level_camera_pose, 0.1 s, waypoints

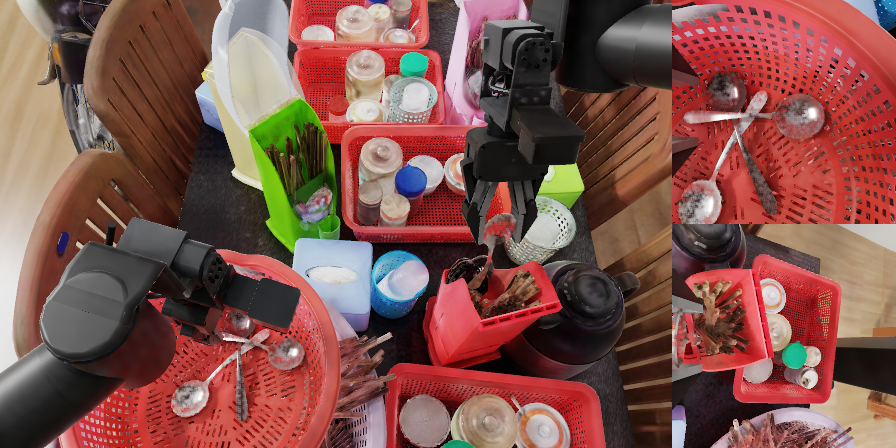R 194 552 295, 4 83 -56, -100 2 -5, 38. L -159 678 226, 3 100 3, -30 4 -95, 39. Camera 880, 0 88 48, 100 0 0
R548638324504583444400502495038 L460669306503600503470504405039

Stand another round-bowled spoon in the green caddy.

R549638324504583445400502495027 L459672306502600502471503404040
